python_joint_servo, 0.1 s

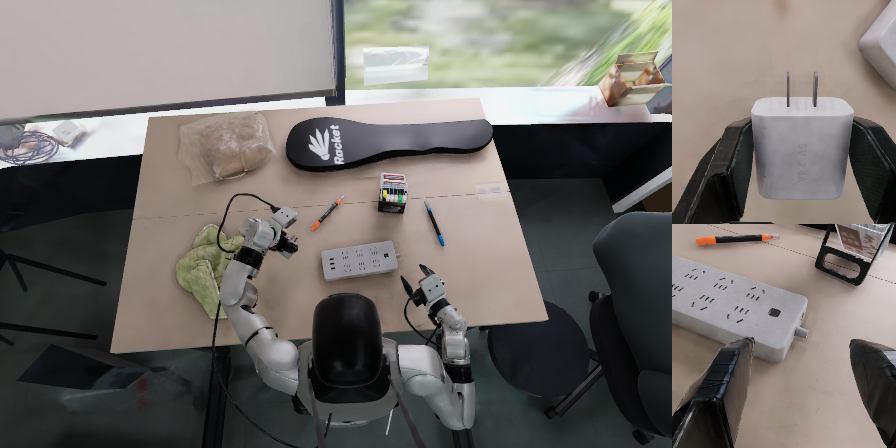R joints 20 -28 -22 -42 23 27 34, 235 -186 83, 84 42 -33, 47 -88 9, 56. L joints -79 50 -50 27 -25 72 -65, 342 151 63, 7 -39 -92, -66 -70 25, 48. Camera -29 13 1066, 39 0 -92, -4 -100 -2
right.servo_j([0.342, -0.483, -0.387, -0.726, 0.400, 0.467, 0.591])
right.gripper.move(0.056)
left.servo_j([-1.372, 0.871, -0.874, 0.480, -0.431, 1.250, -1.133])
left.gripper.move(0.048)

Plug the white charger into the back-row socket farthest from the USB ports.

right.servo_j([0.307, -0.440, -0.326, -0.758, 0.366, 0.436, 0.545])
left.servo_j([-1.405, 0.836, -0.779, 0.594, -0.504, 1.288, -1.184])
left.gripper.move(0.004)
